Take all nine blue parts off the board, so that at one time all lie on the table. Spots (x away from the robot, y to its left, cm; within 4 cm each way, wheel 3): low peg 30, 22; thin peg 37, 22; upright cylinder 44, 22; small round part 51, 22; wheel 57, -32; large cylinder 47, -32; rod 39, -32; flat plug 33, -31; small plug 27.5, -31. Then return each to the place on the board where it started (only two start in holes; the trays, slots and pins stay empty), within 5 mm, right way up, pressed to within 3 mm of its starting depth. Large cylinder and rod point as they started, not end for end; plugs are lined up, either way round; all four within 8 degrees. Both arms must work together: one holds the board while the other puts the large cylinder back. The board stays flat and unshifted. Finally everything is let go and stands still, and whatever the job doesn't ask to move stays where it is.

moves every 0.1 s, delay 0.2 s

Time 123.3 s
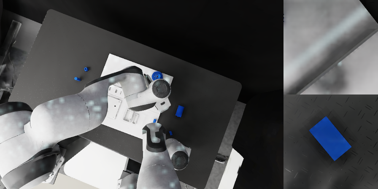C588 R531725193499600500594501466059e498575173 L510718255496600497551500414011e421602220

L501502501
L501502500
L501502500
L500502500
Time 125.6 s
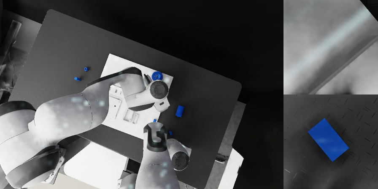C588 R531725193499600500594501466059e497575173 L511721256499600499549500413011e421603220

L496494497501499499523
L496494497500499499522
L496494498
L494485497
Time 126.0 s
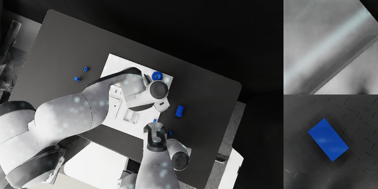C588 R531725193499600500594501466059e497575173 L511721256499600499549500413033e421603220

L493476496
R500500500500500500460 L489463497
R500500500500500500460 L485452497
R500500500500500500460 L471451497
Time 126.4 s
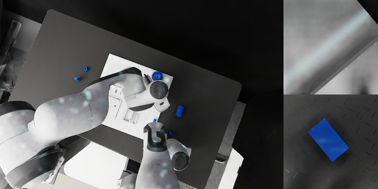C588 R531725193499600500594501466052e497575173 L512720256500600500549500413035e421602220

R500500500500500500478 L459455498
R499491499500500500493 L448465499
R498483497500500500493 L441475499
R495471500500500500493 L440482498497499500505
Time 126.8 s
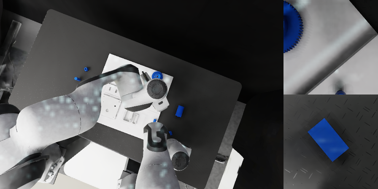C588 R531725193499600500594501466008e497574173 L508710258500600502549502413035e416595218

R489461501 L441486497497499499505
R477464511 L443488496497499498505
R465470519e490478448 L444488496497499498500
R458481527501500503493 L444488496497499498500
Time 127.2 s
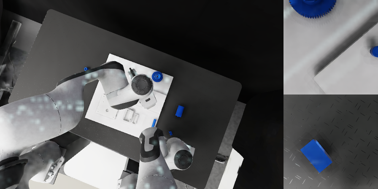C588 R534720195501600499594498466008e494571168 L495707261498600502549503413037e409588217

R459490530 L444487496498499498500
R464497531 L444487496498498498500
R471500533 L444487496498498498500
R475501536 L445487496498498498500
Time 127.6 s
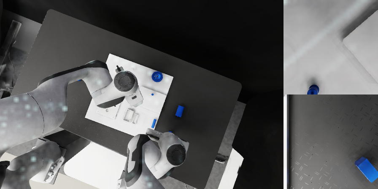C588 R525712203499600501594501465008e490566156 L480706263499600501549502413037e402583216

R477503538 L445487497
R477505538498500497493 L445488497
R478508538497500497493 L445488497
R478510539496500496493 L446488497
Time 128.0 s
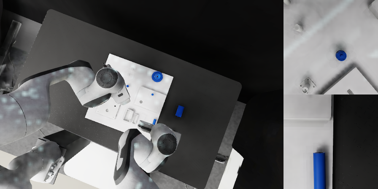C588 R515710213497600503594504466008e487566157 L466706266499600501549501413037e395578214

R478511539496500496493 L446488497
R478512540497500496493 L446489497
R478512540497500496493 L446489497
R478512540497501496493 L446489497
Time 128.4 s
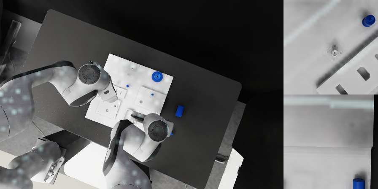C588 R506709226496600503594505467008e482568162 L450705269499600500549501413037e389574211

R478512540497501496493 L447489497
R477512541497501496493 L446490497
R476512542497501497493 L445490498
R477513541497501497493 L446490498
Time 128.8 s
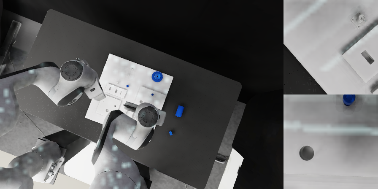C588 R499709236497600502595504468008e477571166 L438704270499600500549500413037e384572209

R477513542498501497493 L445490498
R478513542498501496493 L445491498
R478513541498501496493 L447491498
R478514541498501496493e482524528 L450491497
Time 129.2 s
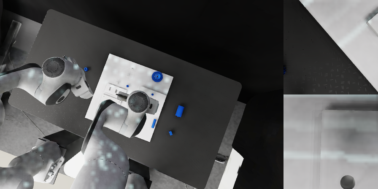C588 R490709248496600502595504468008e471574171 L424703273499600499549500413037e380569206

R478514541498501497493e483524528 L452491497
R478514542498501497493 L461492496
R481514542497500496493 L468492494
R482514543497500496493 L480493492
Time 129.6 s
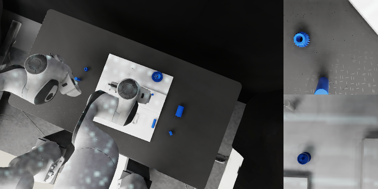C588 R481709259497600502595504468008e467578176 L410702275499600499549500413037e376568204

R482514543497500496493 L488493491
R482515543498500496493 L493494491
R482516543498500495493 L494494491
R482519543498500495493 L494494491
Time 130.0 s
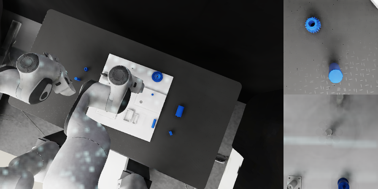C588 R472709272496600502595505468008e462584181 L403702276499600499549500413037e375567202

R484522541498501495493 L494494491
R491522532498501495493 L495494492
R496527525498501495493 L496495494
R500529520498500496493 L498496496
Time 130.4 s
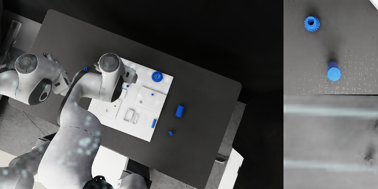C588 R464710282496600502595505468008e458590186 L403702275500600499550499413037e375567201

R502529516498500497493e502526521 L500499498
R503526514498501497493
R505524510498501497493 L502502501
R507522508498501497493 L502502502
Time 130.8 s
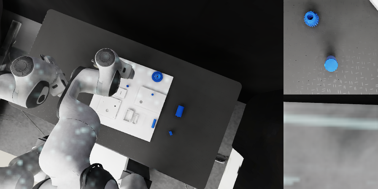C588 R461715287497600501595503469008e456596190 L401700273500600500550500414037e374566198

R508522505498501496493 L501502502
R508519505499501497493 L501502502
R508516504499501497493 L501502502
R507513504499501497493 L501502502
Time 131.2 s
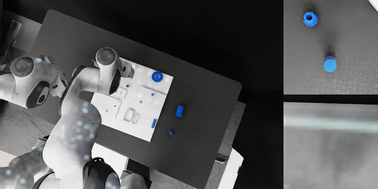C588 R461718288497600501595503469008e457598192 L402700273500600500550500413037e374566198

R507512505499501497493 L501502502
R507511505499501497493 L501502502
R507512504499501497493 L501502502
R507511503499500497493 L501502502
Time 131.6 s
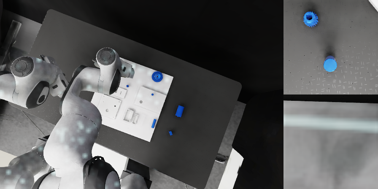C588 R461719288497600500595503469008e457599193 L402700273500600500550500414037e374566198

R505509503 L501502502
R503505502 L501502502
R500503501 L501502502
R499502499 L501501502
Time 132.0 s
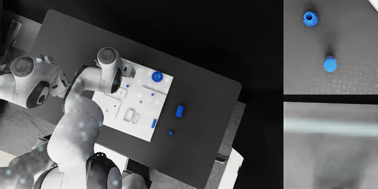C588 R463722289499600499595501468008e457601195 L402700273500600500550500414037e374566198

R499503497 L501501502
R500503497
R501503497
R501502498
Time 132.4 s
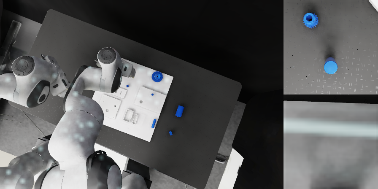C588 R462723289499600499595500468008e457602195 L402701274501600500550500414037e374566199

R501501498
R501501498
R501501498
R501501498
R501501498
R501502498
R501502497
R501502497
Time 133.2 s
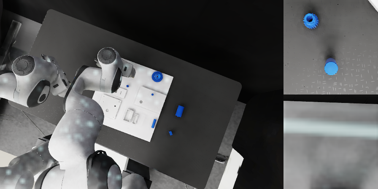C588 R462723290499600499595500468008e457602195 L402701274501600500550499414037e374566199

R501501497
R501498496500500500540 L504505503
R501494496500500500540 L509511506
R501494496500500500537 L516523510
R500493497500500500515 L521534513
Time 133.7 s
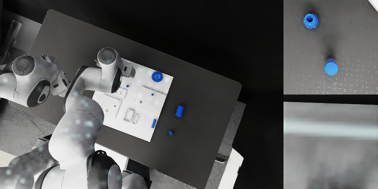C588 R463723290500600500595500468024e457602195 L402701274501600500550500414037e375567200

R500493497 L520543511
R500493497 L516548508
R500484495 L510546505
R500476494 L506541504
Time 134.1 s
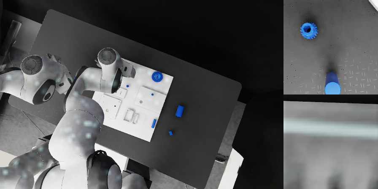C588 R463723289500600500595500468049e457602195 L405706276501600500550500413037e375569207

R502462492 L503530502
R503451489 L503521500
R509451477499498500500 L503511500
R515455466498495501500 L503504500
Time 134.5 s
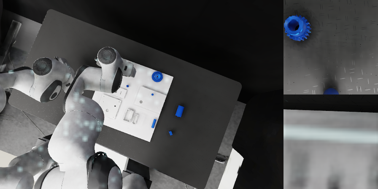C588 R463720291500600501595500468049e458600194 L407720277502600499550498413037e377576219

R521466455497493501500 L504500501
R525476449497491501500 L504500501
R528483448498490501511 L504500501
R528488449499490501511 L503500501
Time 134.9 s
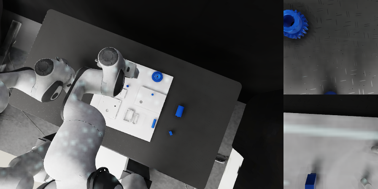C588 R468710285500600501596500471049e460592189 L407722277502600499550498413037e377578221

R528490450499489501506 L503500500
R528490451499489501500
R528490452500489501500 L501500500500500501462
R528489452500489502500 L499500500500501500462
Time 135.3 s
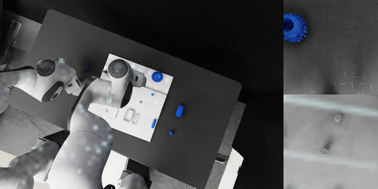C588 R477709273501600500598499478060e464584183 L408722277501600500550499413037e378578221

R529489452500489502500e528473472 L499500500500501500477
R529489452500489503500 L499500500500500500485
R529489453500490503500 L498492499500500500485
R527489453500490503500 L498483497500500500485
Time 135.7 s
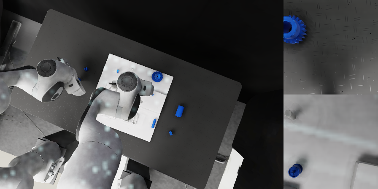C588 R485709264502600500599498486059e468580179 L408722277500600500550500413015e378578221

R526490454500489503500 L504472494
R525490454500489503500 L510461491
R526491454500489503500 L521460485
R527491454500490502500 L529463480
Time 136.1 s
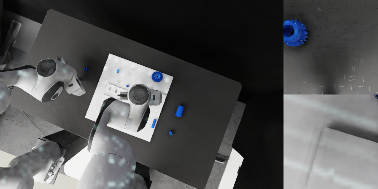C588 R495709252502600500600498493059e475575174 L408721277500600500550500413015e378577220

R527491454501490502500 L534472474
R527491454501490503500 L537481471
R526491454501489503500 L538489469
R527491454500489503500 L539492470
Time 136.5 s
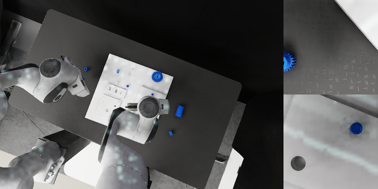C588 R505708240502600499600498503059e480571168 L418711275500600502548501412015e379573213

R526491454501490503500 L538493471
R525492455501490503500 L538493474
R525492455501490503500 L539493476
R524493455501490503500 L540494478
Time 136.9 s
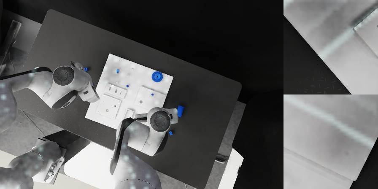C588 R514708228502600499599498511059e486569163 L431710268501600501549501413015e383572211

R524493455501490504500 L542495479
R524493456501490504500 L542497480
R523494456502489504500 L543499480
R523494457502490504500 L543501481
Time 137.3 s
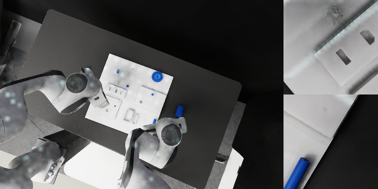C588 R523708217503600498598498519059e491566157 L443709262501600502549501413015e387572209

R521494458502490504500 L543502482
R520495460502490503500 L543503482
R514495467502492503500 L544503482
R509495474502493503500 L544503482
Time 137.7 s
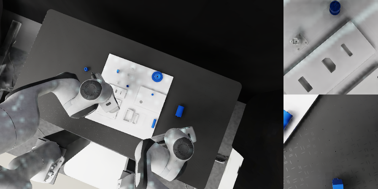C588 R533707206502600498596498528059e495565151 L456708256501600502550501413015e392574208

R501496483502495504500 L544502482
R497496490502496503500 L544502482
R494497494502497503500 L543502483
R494497495502498503500 L539502484
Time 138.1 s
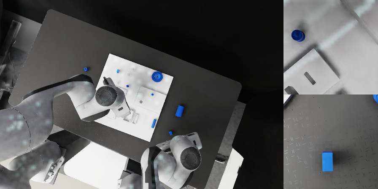C588 R537707199502600498595499532059e498564147 L469708250501600501550500413015e397576209

R494497495502498503500 L532502487
R494497495502498503500 L526502490
R495497495502498503500 L521501492
R496497496502499502500 L518501493
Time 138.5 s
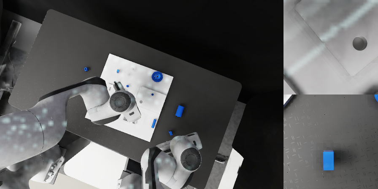C588 R537707199502600498594499533059e498564146 L480709246501600501550500413015e402579210

R497498498 L516500493
L514500493
L511500494
R502501500 L510500494
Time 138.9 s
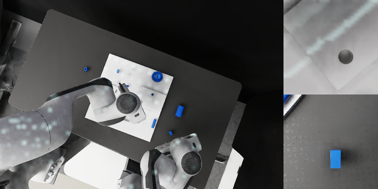C588 R536706198500600501594500534059e499564142 L485709244501600501550500413015e404580210

R502501500 L510500494
R502501500 L511499494
R502501500 L509499494e506502497
R502501500 L507499495e505501497
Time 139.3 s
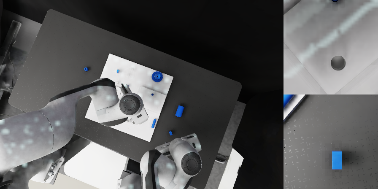C588 R535706198499600501594500534059e499564142 L487709244501600501550500413015e406581210

R502501500 L504500496
R502501500 L502500497
R502501500 L501499498
R502501500 L501499498
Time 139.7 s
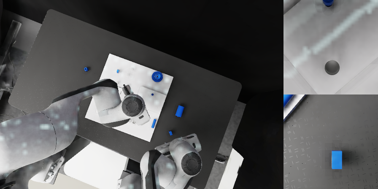C588 R535706198499600501594500534059e499564142 L489709243501600501549501413015e407581210

R502501500 L502499498
R501501501 L502499497
R501501501 L502500497
R501501501 L501500498
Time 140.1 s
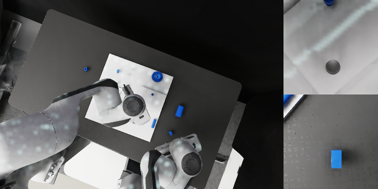C588 R536706197499600501594500534059e499564142 L489709243500600501550501413015e407582210

R501501501
R501501501
R501501501
hold
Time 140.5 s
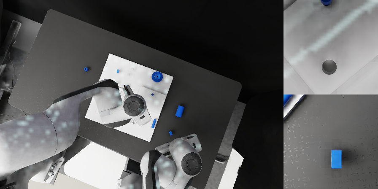C588 R536706197499600501594500534059e499564142 L489709242500600500551500414015e407582209

hold
hold
hold
hold
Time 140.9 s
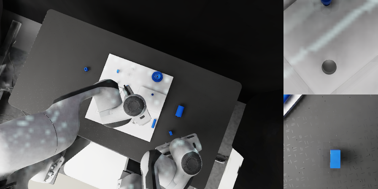C588 R536706198500600500594500535059e499564142 L489709242500600500551500414015e407582209

hold
hold
L503506503499500501490
L508512505499500502490
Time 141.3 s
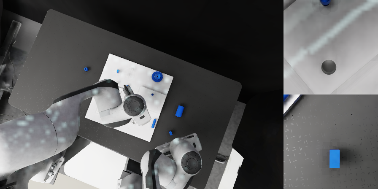C588 R536706198500600500594500534059e499564143 L489709242500600500550500413015e407582210

R499504505 L512518508498500503490
R499508509 L515522509498500503490
R499512514 L515521508498500503490
R501516517 L513518506
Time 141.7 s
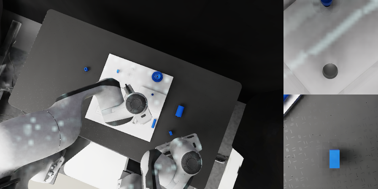C588 R536706198500600500594500533059e499564144 L490711243498600498550500413015e409584211

R503520518499498498500 L509511504
R505522516499498497500 L506505502
R506524512499498497500 L503501502
R509524509499498497500 L502499501
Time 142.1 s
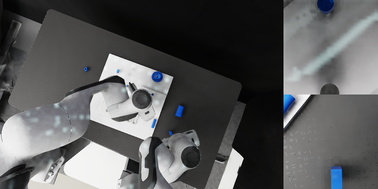C588 R534709203497600501595503532059e495566153 L493716245497600496550498414015e412589214

R510523504
R511521502
R510521500
R510521499
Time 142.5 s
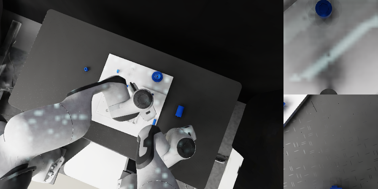C588 R533716206498600499595502532059e493570166 L494716245496600496550499413015e413589214

R509518497 L499501501
R508515496 L499503501
R508509497 L499504501
R509503498502499498500 L500505500
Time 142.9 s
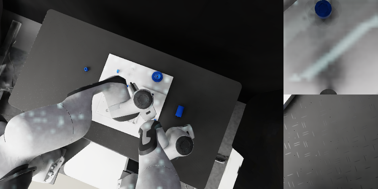C588 R533722206498600498595503532059e495574172 L494716245496600496550499413015e413589214

R509499499502499498500 L501505500
R510497500502499498500 L502505500
R509497499502499498500 L502504501
R509497499502499498500 L503504501
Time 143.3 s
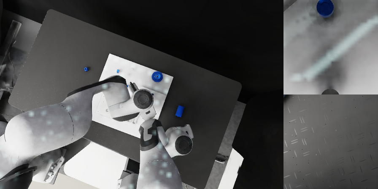C588 R533725205497600498595503532059e496576175 L494717245496600497550499413015e413589214

R508498499502499498500 L503504501
R506498499 L503504501
R503499499 L504504502
L504504502
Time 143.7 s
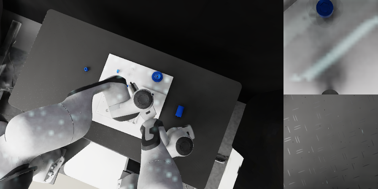C588 R535724205499600499595501532059e497576175 L494717245496600497550499413015e413589214

L504504502
L503504501
L503503501
L502503501
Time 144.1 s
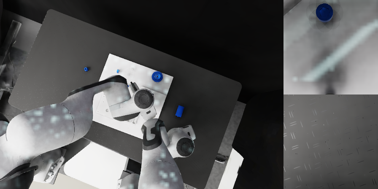C588 R535724205499600500594501533059e497576175 L495717246496600497550499413015e414590215

L502502501
L502502501
L502503500501500500490
L501504500502500498490
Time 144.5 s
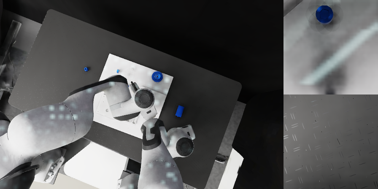C588 R535724205499600500594501533059e497576175 L495717246496600497550499413015e414590215

L500505499502500498490
L499507499502499497490
L499507499502499496490
L499507499502499495490
L498507498502498496490
